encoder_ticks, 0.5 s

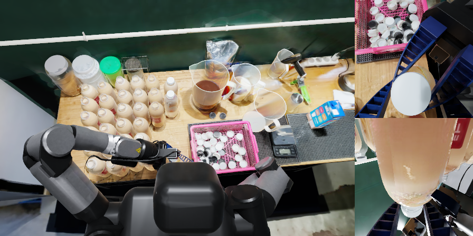R joints 134 -172 -60 -126 -82 -83 23, 231 6 213, 70 69 21, -70 71 -1, 37. L joints 45 157 41 -139 -20 -4 -18, 235 15 167, -2 -61 -80, -100 4 0, 70. Camera 37 -1 1144, 38 -1 -92, -2 -100 0
3577,86,1361,619,1117,1099,2308,37,2561,3833,2520,471,1822,2002,1847,70

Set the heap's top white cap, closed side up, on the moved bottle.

3576,85,1364,622,1117,1101,2312,52,2561,3833,2520,471,1822,2002,1847,90
